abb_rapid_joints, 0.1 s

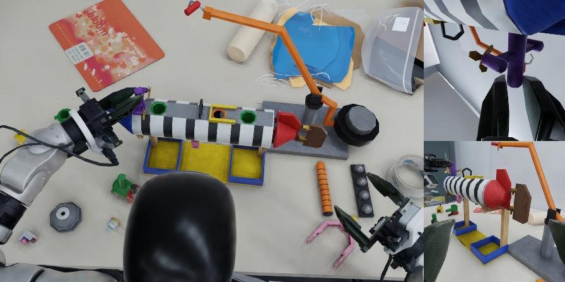R joints 26 -63 -10 3 87 -34 71, 207 -258 191, 68 70 21, 71 -70 0, 81. L joints -42 84 -21 -12 96 -5 26, 348 115 264, 64 -77 1, 77 64 2, 13. Camera -101 -28 893, 50 1 -87, 3 -100 0
T_ROB_R: MoveAbsJ [25.8,-62.8,-10.1,3.5,87.2,-34.3,71.1], vmax, fine, tool0;
T_ROB_R: g_MoveTo 80.9;
T_ROB_L: MoveAbsJ [-42.0,83.5,-21.4,-11.6,96.0,-5.1,26.3], vmax, fine, tool0;
T_ROB_L: g_MoveTo 12.8;

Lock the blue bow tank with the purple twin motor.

T_ROB_R: g_MoveTo 81.8;
T_ROB_L: MoveAbsJ [-42.0,83.6,-21.4,-11.6,95.9,-5.1,26.3], vmax, fine, tool0;
T_ROB_L: g_MoveTo 6.2;
